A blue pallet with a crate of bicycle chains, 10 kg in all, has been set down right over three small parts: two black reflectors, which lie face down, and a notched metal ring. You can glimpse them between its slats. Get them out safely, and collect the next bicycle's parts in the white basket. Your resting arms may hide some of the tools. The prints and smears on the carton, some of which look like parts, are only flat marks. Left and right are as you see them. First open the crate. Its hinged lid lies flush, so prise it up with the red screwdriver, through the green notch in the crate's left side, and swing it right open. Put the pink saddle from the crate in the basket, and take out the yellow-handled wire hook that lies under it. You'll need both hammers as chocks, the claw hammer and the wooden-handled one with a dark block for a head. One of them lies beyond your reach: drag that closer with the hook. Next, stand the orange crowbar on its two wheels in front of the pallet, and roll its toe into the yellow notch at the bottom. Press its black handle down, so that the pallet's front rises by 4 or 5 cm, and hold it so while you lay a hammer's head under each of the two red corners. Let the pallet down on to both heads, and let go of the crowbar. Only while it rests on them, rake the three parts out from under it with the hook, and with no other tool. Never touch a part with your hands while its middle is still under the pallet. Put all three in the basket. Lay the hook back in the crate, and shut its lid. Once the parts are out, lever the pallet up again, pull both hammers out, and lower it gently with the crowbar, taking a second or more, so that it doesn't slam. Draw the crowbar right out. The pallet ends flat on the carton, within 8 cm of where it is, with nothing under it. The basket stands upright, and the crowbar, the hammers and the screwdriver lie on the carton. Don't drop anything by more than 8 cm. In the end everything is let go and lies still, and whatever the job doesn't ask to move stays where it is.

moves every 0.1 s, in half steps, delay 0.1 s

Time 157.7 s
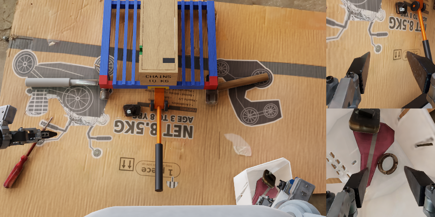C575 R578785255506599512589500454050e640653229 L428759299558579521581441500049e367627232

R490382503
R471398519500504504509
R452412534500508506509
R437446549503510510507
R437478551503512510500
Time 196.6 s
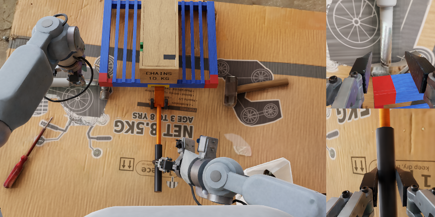C575 R497794286446582520583556492023e611690238 L442789348506600500499500600044e410683266

R527530483496500492490 L500508502
R527530483496500492490 L502500504
R527530483496500492490 L502498504
R527530483496500492490 L502498504
R527530483496500492490 L502498504
R527530483496500492490 L502498504
R527530483496500492490 L504498504
R527530483496500492490
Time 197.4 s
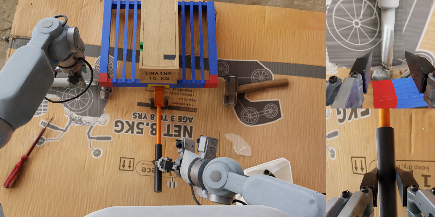C575 R497794286446582520583556492023e611690238 L442790348506600500498500600044e412684267

R527530483496500492490
R527530483496500492490
R527530483496500492490
R527530483496500492490 L502518500
R527530483496500492490 L504536498
R527530483496500492490 L506548494498498500500
R527530483496500492490 L504550492
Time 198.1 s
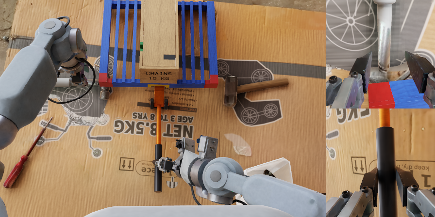C575 R497794286446582520583556492023e611690238 L444795349507600501498499600044e414685268

R527530483496500492490 L500532492496500502460
R527530483496500492490 L494512494498500502460
R527530483496500492490 L496500500500500502468e504506496
R527530483496500492490 L498500500500500500483
R527530483496500492490 L502500498500500498483
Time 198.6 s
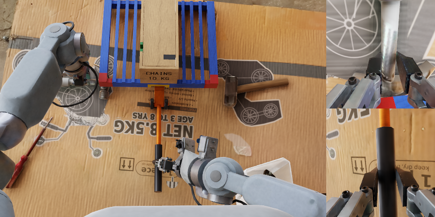C575 R497794286446582520583556492023e611690238 L443799348506600500498500600019e417686269

R527530483496500492490 L502500498500500500483
R527530483496500492490 L482496497
R527530483496500492490 L462492496
R527530483496500492490 L448492495
R527530483496500492490 L456492498
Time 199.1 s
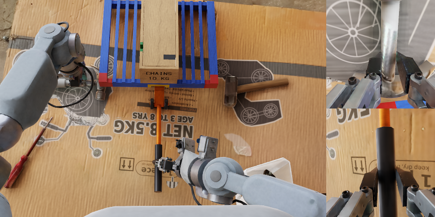C575 R497794286446582520583556492023e611690238 L438798347506600500498501600019e415686267

R527530483496500492490 L472494499
R527530483496500492490 L480496501
R527530483496500492490 L480496501
R527530483496500492490 L480498501
R527530483496500492490 L480498501
